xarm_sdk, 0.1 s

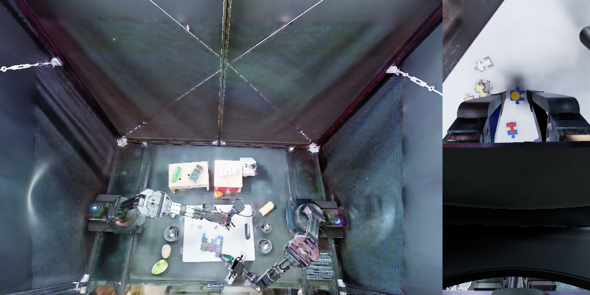R -189 -23 20, 53 78 -34, -83 56 -1, 0. L -25 -40 24, 10 -9 -99, -74 -67 -1, 25. Camera -205 19 1252, 44 -2 -90, 2 -100 4
right.set_servo_cartesian([-188.7, -23.3, 20.2, -178.3, 69.9, -122.3])
right.set_gripper_position(0)
left.set_servo_cartesian([-24.6, -39.6, 24.4, -179.2, -8.1, -48.2])
left.set_gripper_position(333)

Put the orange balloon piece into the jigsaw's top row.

right.set_servo_cartesian([-187.7, -25.3, 16.2, -177.9, 69.2, -122.2])
left.set_servo_cartesian([-24.7, -40.8, 39.9, -181.1, -9.2, -44.3])
left.set_gripper_position(325)
